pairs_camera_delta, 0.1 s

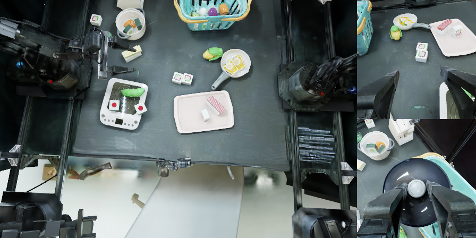R 90 -432 633, -62 -27 74, 56 -81 16, 27. L -153 -200 703, 95 5 32, 0 99 -14, 60. Camera 794, 0 -20 -98

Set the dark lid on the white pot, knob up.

R: position x=-79 y=+16 z=+5 rotation rx=+0.8 ry=-2.8 rz=-5.5 grip=-27 | L: position x=+0 y=+0 z=+0 rotation rx=+0.1 ry=+0.0 rz=+0.0
